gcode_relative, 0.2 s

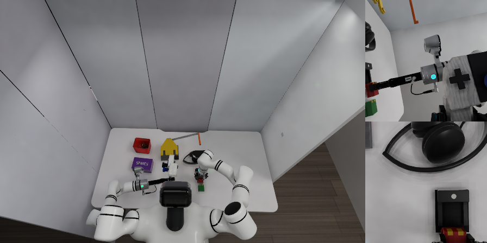R 320 -160 40, -2 0 -100, 1 -100 0, 33. L 253 21 218, 14 -99 5, -23 2 97, 37. Camera -121 -16 1337, 57 -2 -82, -1 -100 1

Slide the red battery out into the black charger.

T1 G91 G1 X-0.2 Y-0.1 Z0.1 A0.0 B0.0 C0.0 S0.0
T2 G91 G1 X0.0 Y0.0 Z0.0 A0.0 B0.0 C0.0 S0.0
